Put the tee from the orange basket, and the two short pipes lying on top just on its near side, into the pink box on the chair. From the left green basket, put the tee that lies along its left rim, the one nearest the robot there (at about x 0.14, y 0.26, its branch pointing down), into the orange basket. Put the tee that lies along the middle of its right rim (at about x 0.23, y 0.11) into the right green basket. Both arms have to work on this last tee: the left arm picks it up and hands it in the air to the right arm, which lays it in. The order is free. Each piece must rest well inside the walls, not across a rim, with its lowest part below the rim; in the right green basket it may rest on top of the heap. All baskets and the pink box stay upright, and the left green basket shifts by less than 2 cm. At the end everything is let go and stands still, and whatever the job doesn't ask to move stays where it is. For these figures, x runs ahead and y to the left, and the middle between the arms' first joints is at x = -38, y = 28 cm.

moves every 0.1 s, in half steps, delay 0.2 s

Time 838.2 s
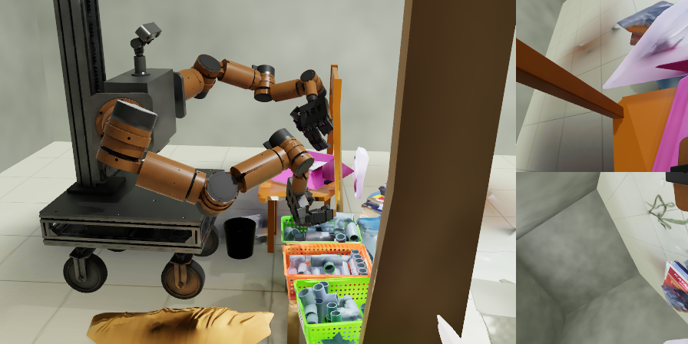C520 R561687653598520503507482402057e471638589 L565657779534584542555519418057e506617858

R453540546536530553500e495514519
R459528539526522541500e496510517
R476514525516512523500e496508508
R491506508505504509500e501500504
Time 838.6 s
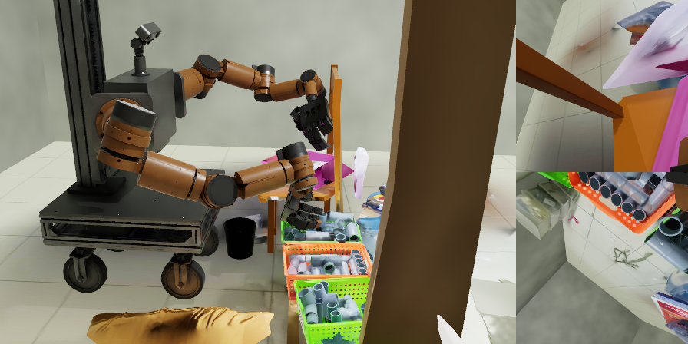C520 R551696663580559491483509402057e470641594 L565657779534584542555519418057e506617858

hold
hold
hold
hold
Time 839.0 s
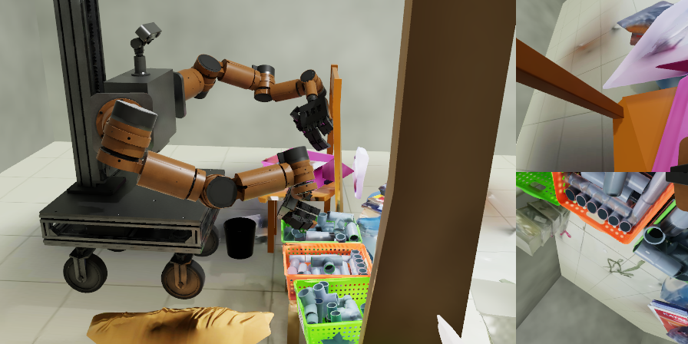C520 R550697664578562491481510402057e470641595 L565657779534584542555519418057e506617858

R500512500502498499500
R500524500
R498526501
R500524500500498500500
R499526498
R497526500500498500500
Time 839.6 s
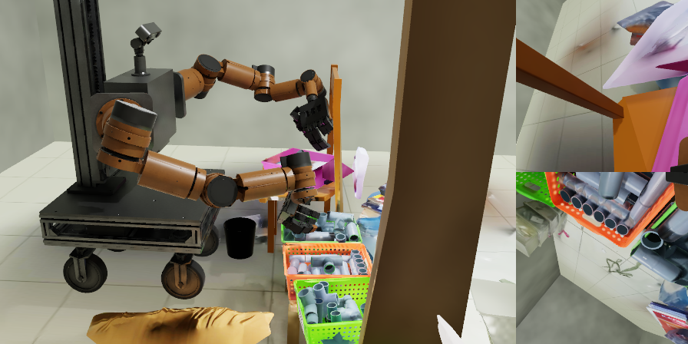C520 R550702664578562493483511402057e471641596 L565657779534584542555519418057e506617858

R498518501
R499516498
R497524497
R497520497
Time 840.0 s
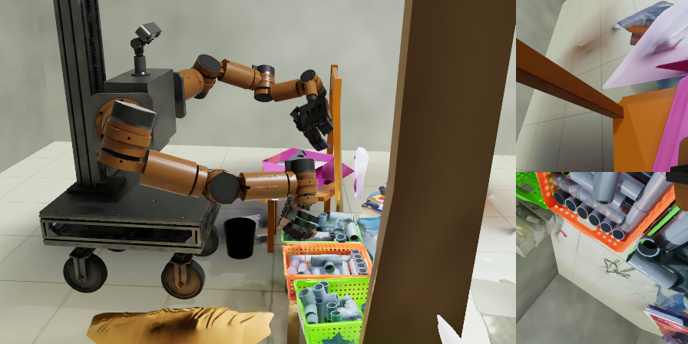C520 R550707663579561494484511402057e472639598 L565657779534584542555519418057e506617858

R499514498
R499508498
hold
R500502500500500500470
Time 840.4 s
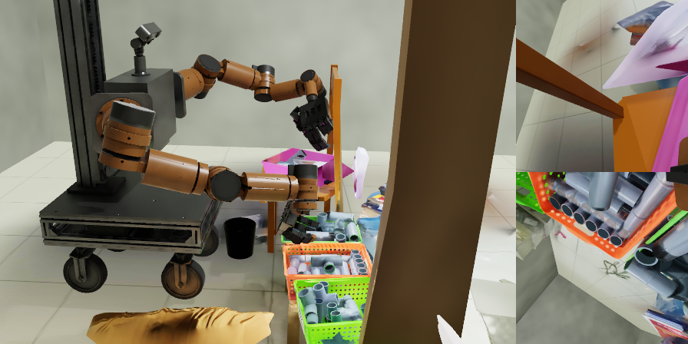C520 R550710663579561494483511402057e473637599 L565657779534584542555519418057e506617858

R500500500500500500470
R500500500500500500494
hold
hold
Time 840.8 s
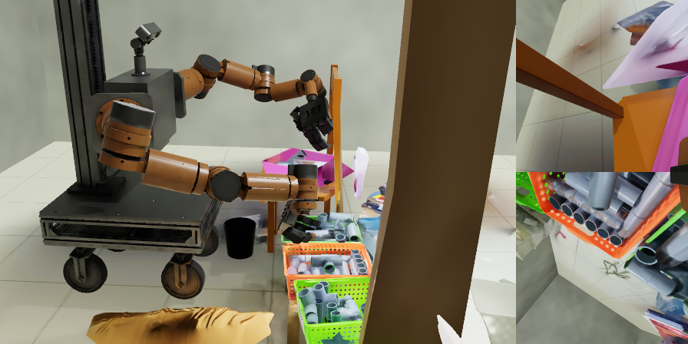C520 R550710663579561494484511402028e473637599 L565657779534584542555519418057e506617858

hold
hold
R501488502
R501476504
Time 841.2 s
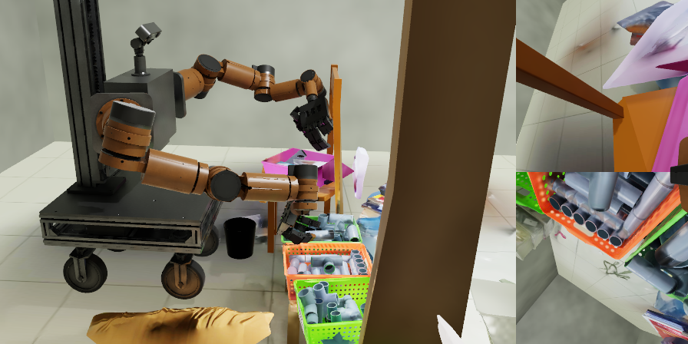C520 R550710663579561494483511402028e473638599 L565657779534584542555519418057e506617858

R503478503
R503478503
R503474503
R503476503
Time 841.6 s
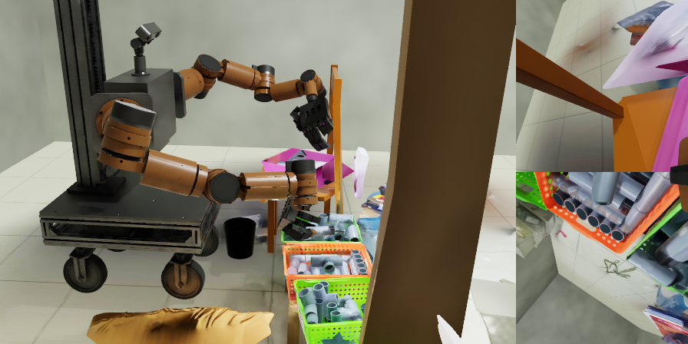C520 R550705664578562494483511402028e472639598 L565657779534584542555519418057e506617858

R503478503
R503476503
R503474503
R503478503
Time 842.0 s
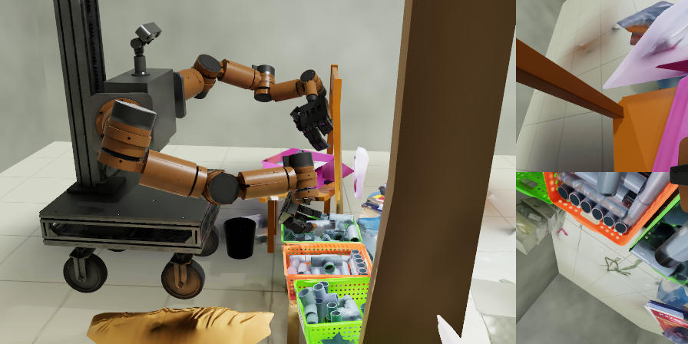C520 R551700665579562494483511402028e472639597 L565657779534584542555519418057e506617858

R501490502
hold
hold
hold
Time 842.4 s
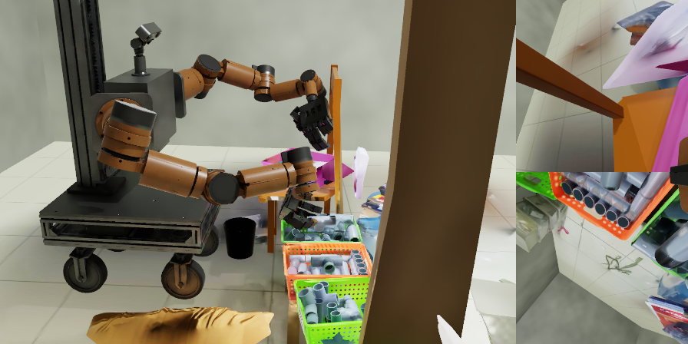C520 R551697665579561494483511402028e472639596 L565657779534584542555519418057e506617856

L481502480502512499500e501502489
L432504426505544493500e504504455
L378500373504578486500e506502415
L337490349499600483500e501498393
L323480360498604481500e496490387
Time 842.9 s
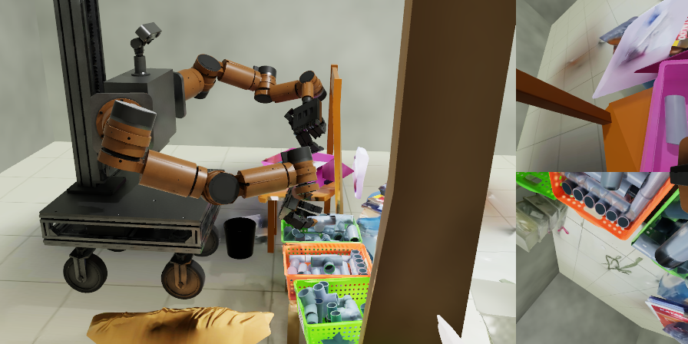C520 R551697665579561494483511402028e472639596 L550658764552580529525518405057e506617847

L343476393497590484500e490486402
L398482439497556490500e491488438
L462494479497518497500e496496480
L495500497
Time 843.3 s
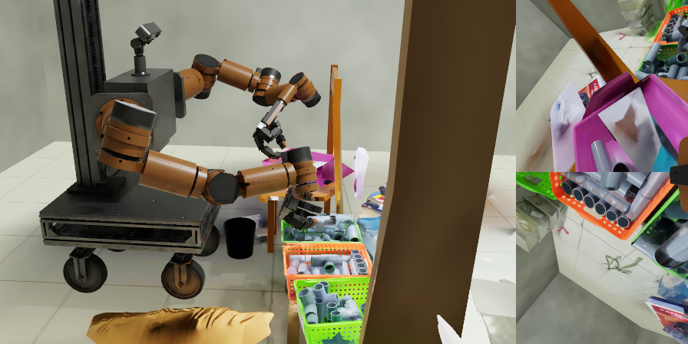C520 R551697665579561494483511402028e472639596 L518654741567573487464517408057e506616829

hold
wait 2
L487506490500506500500e497502490
L447522463496524498500e489512470
L396540436490544498500e477524449
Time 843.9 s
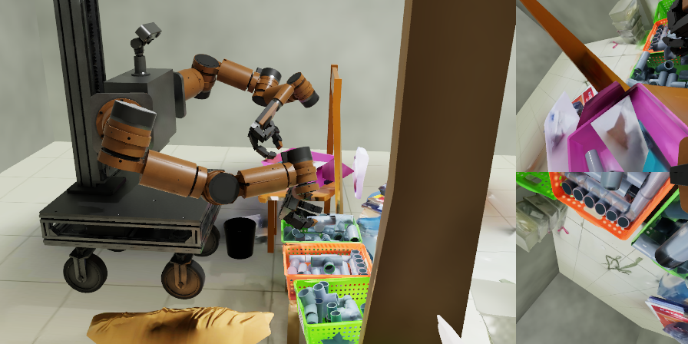C520 R551697665579561494483511402028e472639596 L517655739567573484461516409057e504617825

L349552420487558500500e465532433
L314550415483568501500e454536422
L293540424478570502500e445536421
L290526442475568505500e443532430
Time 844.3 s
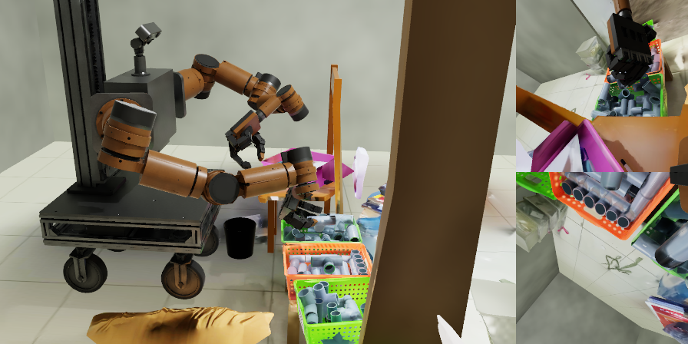C520 R551697665579561494483511402028e472639596 L485664722553568449426508433057e498622813

L306514462477560506500e445524439
L347506481482546507500e455518454
L408502492488528505500e472510472
L467500498497508503500e490504490
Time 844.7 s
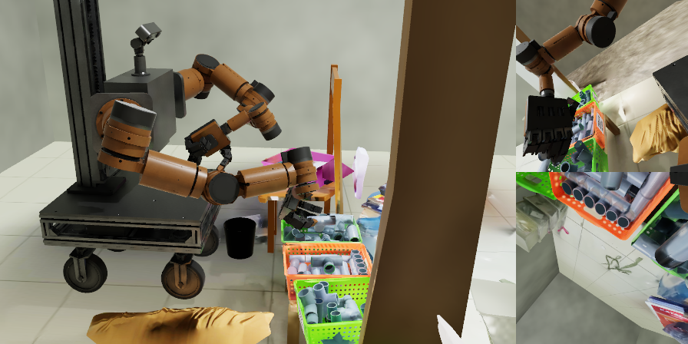C520 R551697665579561494483511402028e472639596 L444668713520557420404496473057e488627801

L494500499
hold
hold
hold
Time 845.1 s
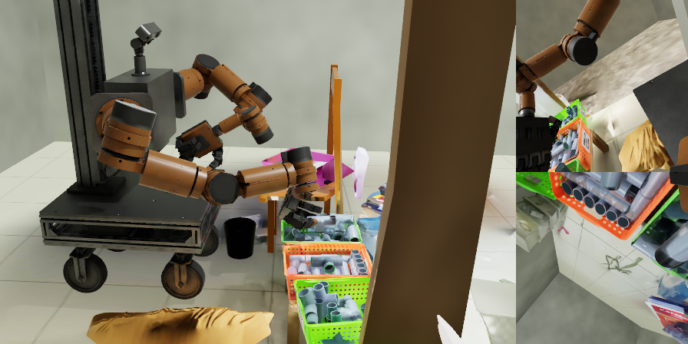C520 R551697665579561494483511402028e472639596 L440668713517556419403495477057e485628798

R492492506501498502500e500500500
R469472528505488503500e499502498
R435448550511478507500e496504498
R401430566512468508500e495508497
R368420567512456508500e493510498
R341418555509448508500e493510498
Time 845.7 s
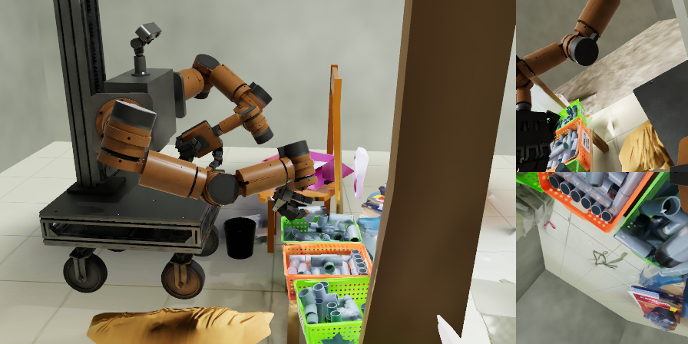C520 R536686675575565511499517402028e471640596 L440668713517556419403495477057e485628798

R323424536505442506500e491510495
R314436510501440504500e491510495
R321452484497440500500e491512495
R343470466493444495500e492510496
